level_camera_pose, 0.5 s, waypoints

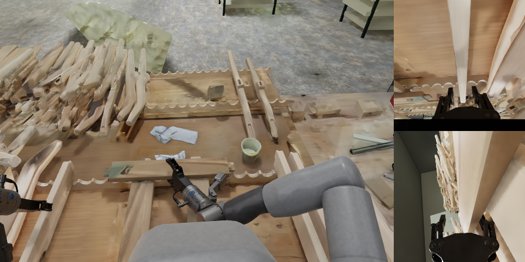R -93 691 601, -53 22 82, 0 97 -26, 70. L -446 657 433, -2 88 48, -100 0 -5, 41. Camera 790, 0 65 76, 100 0 0
R477673400447522582500597474070 L389664358498588548400500495041

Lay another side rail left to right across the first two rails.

R486667387460542581492587451063 L389664358498588548400500495040
